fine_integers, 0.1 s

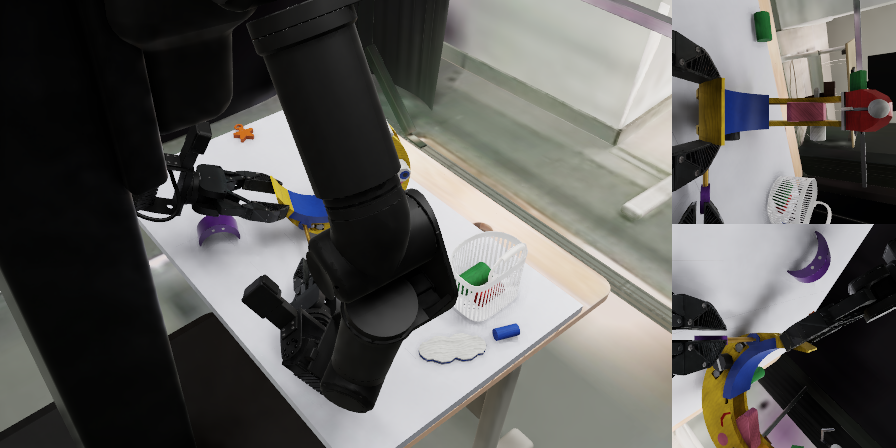R 156 -44 47, 55 81 -19, 69 -31 66, 11. L 181 83 88, 86 -37 -36, -40 -92 -1, 61. Camera -320 -720 898, 45 58 -68, 79 -61 0
15646,-4430,4710,-15163,-17509,-18907,1108,18080,8270,8762,23681,-4982,16273,6077

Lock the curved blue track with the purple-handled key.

15812,-3890,4807,-15114,-17494,-18916,0,17769,8043,8769,23632,-5024,16210,2003
